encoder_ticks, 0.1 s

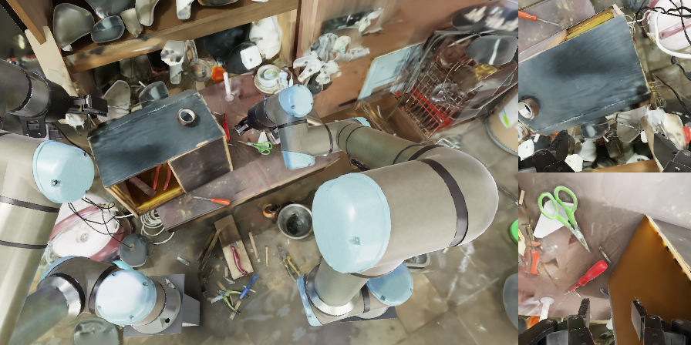R joints 99 -84 126 -164 -66 -25, 501 26 167, 40 48 -78, -70 71 9, 47. L joints 72 -128 112 -103 -82 -16, 367 366 419, 49 0 -87, -1 100 -1, 88. Camera -103 -9 954, 48 -2 -88, -6 -100 -2
3179,1098,3479,181,1296,1761,47,2867,595,3325,876,1117,1868,88

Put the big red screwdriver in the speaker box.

3199,1246,3400,74,1275,1852,46,2867,595,3325,876,1117,1868,88
